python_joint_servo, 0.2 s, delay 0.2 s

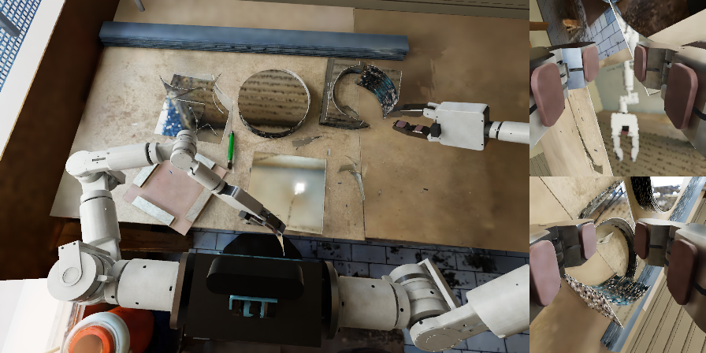R joints 50 53 -76 -63 12 -61 11, 623 -458 198, 44 63 -64, 40 50 77, 51. L joints 8 65 -4 -104 65 -56 -45, 208 -50 49, -30 -68 -67, 30 60 -74, 51. Camera 68 -9 1088, 31 2 -95, 8 -100 1
right.servo_j([0.867, 0.933, -1.329, -1.095, 0.216, -1.066, 0.195])
right.gripper.move(0.051)
left.servo_j([0.136, 1.126, -0.077, -1.808, 1.132, -0.976, -0.778])
left.gripper.move(0.051)

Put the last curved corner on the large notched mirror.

right.gripper.move(0.050)
left.servo_j([0.176, 1.128, -0.071, -1.771, 1.120, -0.997, -0.694])
